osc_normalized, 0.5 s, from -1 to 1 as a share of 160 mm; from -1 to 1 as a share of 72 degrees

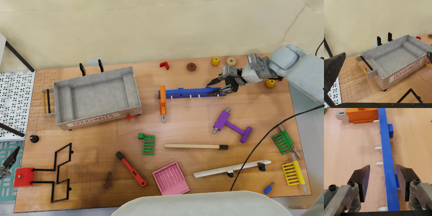R 536 -190 79, 4 72 -70, 100 -5 0, 37. L 299 445 317, 89 -38 -24, -39 -92 -2, 101. Camera 101 26 965, 38 -2 -92, -6 -100 0

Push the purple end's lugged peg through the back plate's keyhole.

[-0.608, -0.533, -0.031, 0.117, -0.044, -0.328, 0.24, 0.000, 0.000, 0.000, 0.000, 0.000, 0.000, -1.00]
